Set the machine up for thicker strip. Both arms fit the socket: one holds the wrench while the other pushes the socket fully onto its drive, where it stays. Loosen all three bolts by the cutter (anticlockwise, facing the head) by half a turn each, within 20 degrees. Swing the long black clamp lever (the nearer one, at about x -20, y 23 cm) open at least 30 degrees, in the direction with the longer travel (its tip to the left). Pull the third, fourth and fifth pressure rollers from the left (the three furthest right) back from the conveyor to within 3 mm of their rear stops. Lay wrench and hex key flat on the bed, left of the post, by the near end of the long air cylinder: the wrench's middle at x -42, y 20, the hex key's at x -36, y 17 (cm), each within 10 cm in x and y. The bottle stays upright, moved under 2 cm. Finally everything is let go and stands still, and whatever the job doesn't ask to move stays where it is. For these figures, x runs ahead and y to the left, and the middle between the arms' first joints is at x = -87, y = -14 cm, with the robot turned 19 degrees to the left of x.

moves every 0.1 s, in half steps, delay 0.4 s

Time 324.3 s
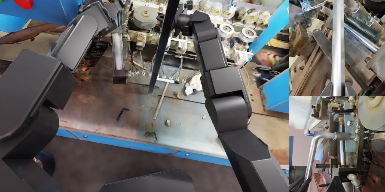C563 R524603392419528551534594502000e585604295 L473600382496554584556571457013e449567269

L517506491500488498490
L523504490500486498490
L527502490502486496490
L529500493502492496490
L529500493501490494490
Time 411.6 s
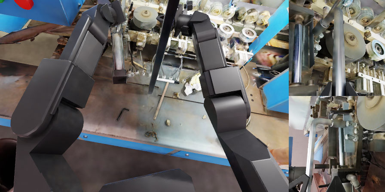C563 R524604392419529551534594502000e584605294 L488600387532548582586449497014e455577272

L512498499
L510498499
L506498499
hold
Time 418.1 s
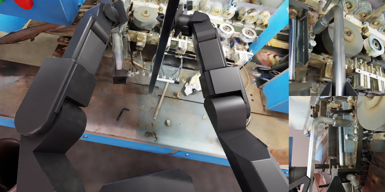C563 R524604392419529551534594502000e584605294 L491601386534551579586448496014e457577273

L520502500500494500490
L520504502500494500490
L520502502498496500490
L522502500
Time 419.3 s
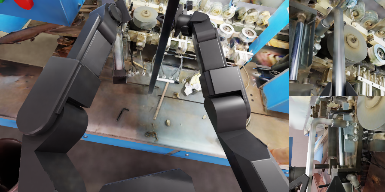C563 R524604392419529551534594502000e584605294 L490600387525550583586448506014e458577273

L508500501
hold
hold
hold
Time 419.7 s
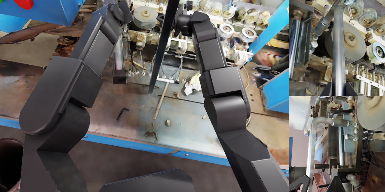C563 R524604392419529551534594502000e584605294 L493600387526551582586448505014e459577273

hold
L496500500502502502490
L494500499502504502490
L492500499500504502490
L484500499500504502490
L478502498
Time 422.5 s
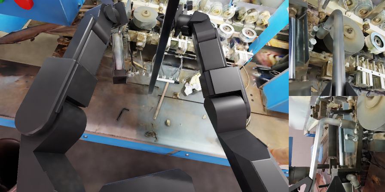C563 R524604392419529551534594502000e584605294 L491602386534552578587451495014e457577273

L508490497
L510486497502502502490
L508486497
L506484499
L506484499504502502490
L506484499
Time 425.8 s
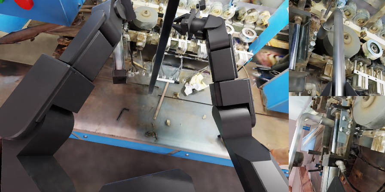C563 R536601384419531550545587519000e597614290 L493591379521550584590456504014e450574270

R542512458520494480506 L507498424502492496490e469540487
R534514455518494482500 L509498426502494496490
R530516453518494482500 L509494424
R529516448520492480505 L501492424504498498490
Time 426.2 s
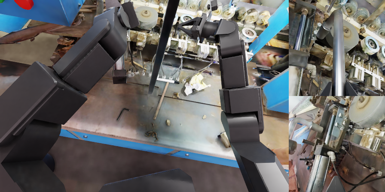C563 R546600378420533551553579531001e606619287 L495589366516550585588454511014e443575267

R527518450518492480506 L498496428
R523520450518494482507e535530465 L498500428502504498490
R519520445518494482505e533532465 L497500425500508498490
R515520445518492484500 L490498427502508498490
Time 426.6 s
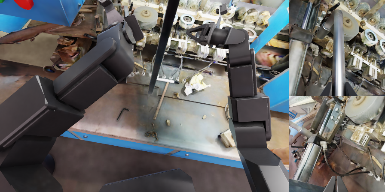C563 R552601370422535552559568543002e615623282 L497588352513550586586452516013e439580265

R523516448518494482500 L487498427502512500490
R527514448520494482500 L489502425502516500490
R521516446520494482500 L487500427502514500490
R519520445518494482508 L485502426502514500490
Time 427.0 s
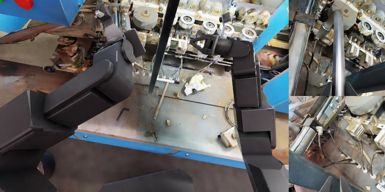C563 R556604360424538552564554554008e622627276 L498587338516550585586450513013e434583262

R515516441520492482508 L487504425504518500490
R514512451518494484505 L485504438504516500490
R505508446518494482505 L480514450506518499490
R493504441522492478505 L480520458508522497490e449548441
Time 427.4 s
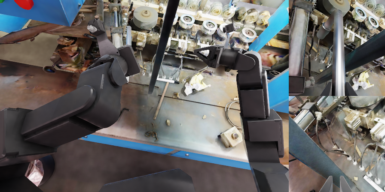C563 R559606351426541553567539563009e629630269 L498587324525550583586450504013e426585256

R472498435524490478507 L471536467508524497490
R457494442524490478505 L467544485510522495490
R434488450520488482508 L464544499508518497490
R427482459515490485506 L461536511510514497490
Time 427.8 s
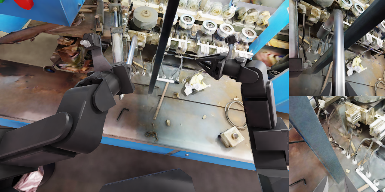C563 R561607342429542556568522570018e635631264 L498586312539546580585449488013e418588248

R426470469515490489500 L460532519508510497490
R422460469517490491505 L458538524506508497490
R426464471515492489505 L460538524506510497490
R422466469515490489500 L460540524506510497490
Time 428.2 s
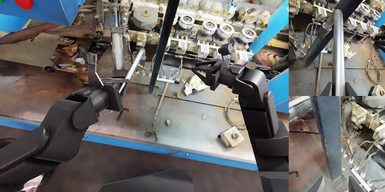C563 R555607334432545559567503574026e635631263 L498593306558539572578449465013e409598236

R420462471517490489505 L456542524506510497490
R422464471517490489505 L456544524506510497490
R426466471515490491500 L457544526506508499490
R454476480509494495500e481468528 L462532525
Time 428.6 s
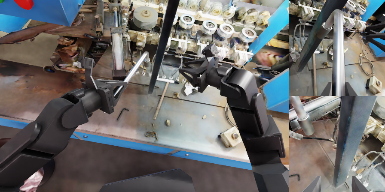C563 R542602330434545560563491577032e628629271 L496598307569531565570449450013e406603228

R461486492506496497500e488466525 L468520519498494500490e499514490
R464492499509496493500 L479510510500494502490e499510492
R464496503507498495500 L485508507
R471496505 L490508505
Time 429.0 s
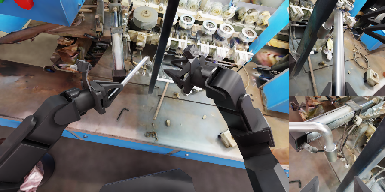C563 R528597326434545560559481579036e619626278 L493603309578525558562451438013e405607224

R475502510 L490508505
R484504517e497482510 L492508503
R488506519e499480510 L494504503
R490506517 L494502501
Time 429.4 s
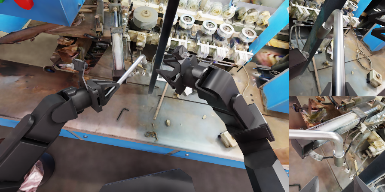C563 R522596324434544561557476579036e616622282 L491604310577526559563451440013e405608224

R492506517 L494500501
R491506515 L494500501
R491504515 L496502502
R491500511
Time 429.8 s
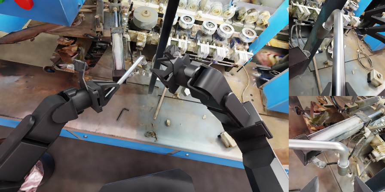C563 R518597326433543561556476579036e613621283 L490605310576526559563451440013e405609223

R493498507
R495496506
R497496506
R497496506
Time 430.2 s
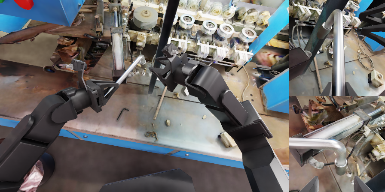C563 R517598328434544561557476579036e613620283 L490605310576526560564451440013e405609223

R498498504
hold
hold
hold
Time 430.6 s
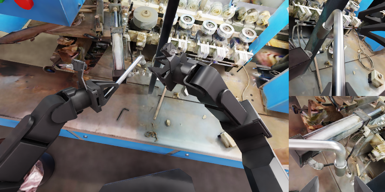C563 R517598329434544561557476579036e613620284 L490605310576526560564451440013e405609223

hold
R491510513502500498500
R479518528
R475528534
R479524532
R488516521
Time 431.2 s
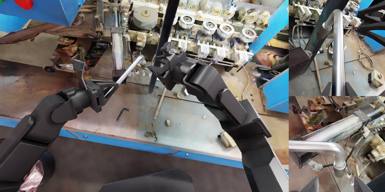C563 R516598329434544561557475578036e612620284 L490605310576526560564451440013e405609223

R490512517
R489510513
R487510513
R491506507
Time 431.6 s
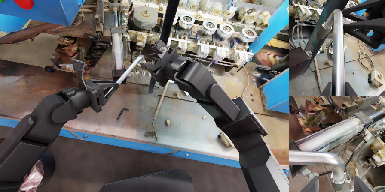C563 R512602334434544561556475579036e609620285 L490605310576526560564451440013e405609223

R493504507
R495506510
R491508511
R491508511
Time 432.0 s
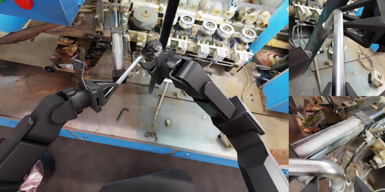C563 R510604337435544561557475578036e607620286 L490605310576526560564451440013e405609223

R493506507
R498502504
hold
hold
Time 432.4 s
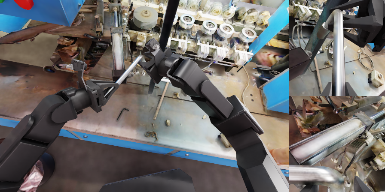C563 R508605339434544561557475578036e606620286 L490605310576526560564451440013e405609223

hold
R500500500500500498463
R500500500500500498463
R500498502500502500477
R502496500500502502484
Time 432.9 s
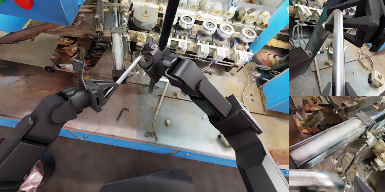C563 R508605339435544561557475578036e605620286 L490605310576526560564451440013e405609223

R500496500500500502484
R500498498500500500484
hold
hold
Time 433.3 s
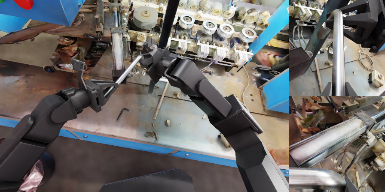C563 R507606339435545562556474578016e605620286 L489605311576526560564451441013e405609223

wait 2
L500500500500500500523
L500500500500500500523
L500500500498500500520
L502504500
hold
L502504498
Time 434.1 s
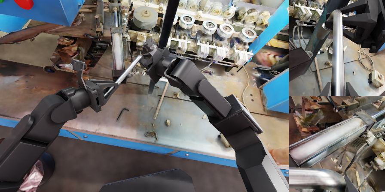C563 R507606339436545562557474578016e605620286 L489605311576526560564451440024e405609223

hold
L502502500500500500507
L500500500500502502507
L500502496493506509500
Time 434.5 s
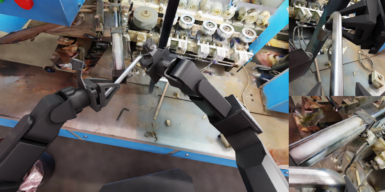C563 R507606339436545562557474578016e605620286 L489605311576526560564451440035e405609223

L498502496491510515500
L498502500494508522500
L494508503496504526500
L496510504503500528500
L498506502510496527500
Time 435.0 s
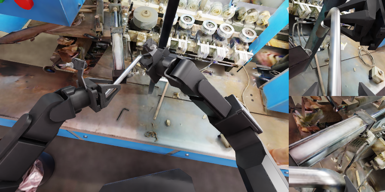C563 R507606339436545562557474578016e605620286 L490604310576531557564453439041e405607224

L502508496514494527500
L509504491519496530500
L509502489519496530500
L507502489520496528500
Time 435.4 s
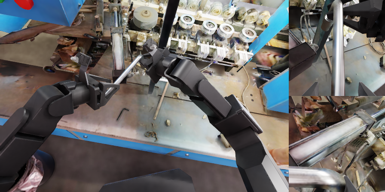C563 R507606339436545562557474578016e605620286 L488605311570544556571465439041e405602226

L507502489520496528500e503496506
L505506488517494530500e505498509
L511506489518494528500
L519506488518498528500
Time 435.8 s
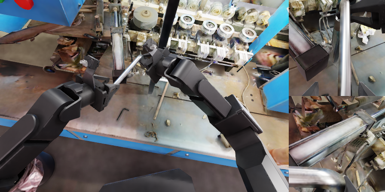C563 R507606339436545562557474578016e605620286 L487605311557548567580488441041e405599228

L521504490518500526500
L519504492518498526500
L517506491518496526500
L521506490518500524500
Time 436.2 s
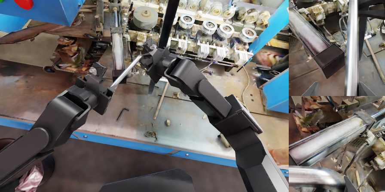C563 R507606339436545562557474578015e605620286 L485605311540549578584514448041e405597229

L519508490516502522500
L515508493516500522500
L514506495516500520500
L516508495517502516500
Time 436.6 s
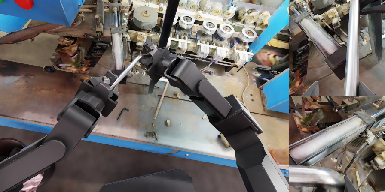C563 R508606339436545562557474578015e605620286 L485605312527543586582537456041e407595232

L514508495517502516500
L512512495515502515500
L512512495513502515500
L510514495513502513500e506522505
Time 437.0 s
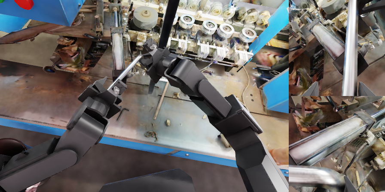C563 R508606339436545562557474578015e605620286 L485604312518534592576554465041e408595234

L510514495507502509500e506522503
L510516495
L510504499
L510502499
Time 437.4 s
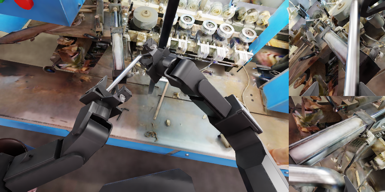C563 R508606339435545562557474578015e605620286 L485603312514523596570567474041e408595235

L510502499
L508502499
L502502498
hold
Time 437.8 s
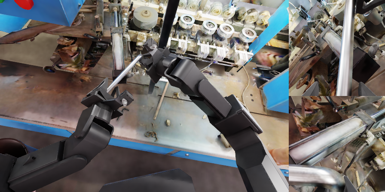C563 R508606339435545562557474578015e605620286 L486605312514522597568569475041e409597235

hold
hold
L504502500492508503489
L506504501485514507489
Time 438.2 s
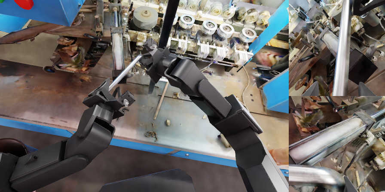C563 R508606339435545562557474578015e605620286 L487605311514522596568569474041e409598236

L494496503491506505463
L486490505500500502470
L490500503498498502484
L490504503498498502486
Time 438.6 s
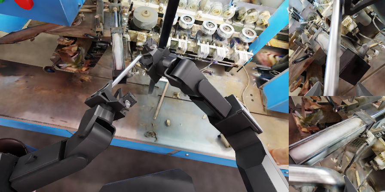C563 R508606339436545562557474578015e605620286 L489607311519527594565569467033e409597236

L492504501498498502486
L492504501498498500486
L492502501
L492502501
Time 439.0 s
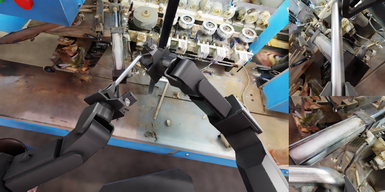C563 R508606339436545562557474578015e605620286 L489606311520528594564569466014e408595235

L494502501
L494500501
L496502500
L496502502
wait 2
R502500500500500500520
R502500500500500500520
R504498498500500500524
R506500497500500500508 L506494499
R522490482 L510494499
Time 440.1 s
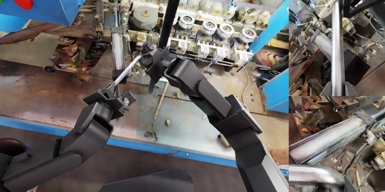C563 R507606339435545562557474578015e604620286 L488606311520528594564569465014e408595235

R529484470 L508496499
R533482467 L506496499
R529494472 L506496499
R522502476 L504492500
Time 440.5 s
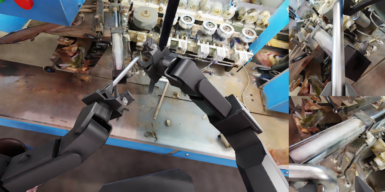C563 R508605339435545562557474578038e605620286 L487607311519530594564569465014e408595234

R518508480 L504492500
R518512484 L504492500
R515514485 L504492500
R515514487 L504492500
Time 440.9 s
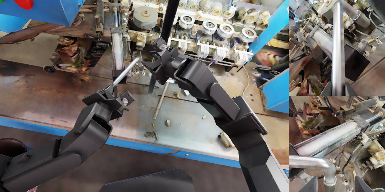C563 R512599334434542563557473578038e609619286 L487608311519530593564569465014e408595234

R515516487 L502492500
R515516487 L500492500
R511518489 L500494500
R507522493
